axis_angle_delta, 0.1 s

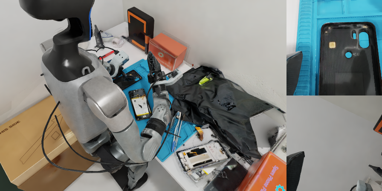R 267 -31 208, 46 76 46, 51 19 -84, 81. L 238 106 43, 75 -2 -66, -5 -100 -2, 82. Camera -104 -393 661, 40 45 -80, 75 -66 0

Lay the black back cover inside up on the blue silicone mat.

right position: 0.0 0.0 0.0; rotation: 0.43 -0.33 0.84 0.1; gripper: 8.2
left position: 0.0 -0.1 1.6; rotation: -0.84 0.03 -0.54 1.7; gripper: 8.2
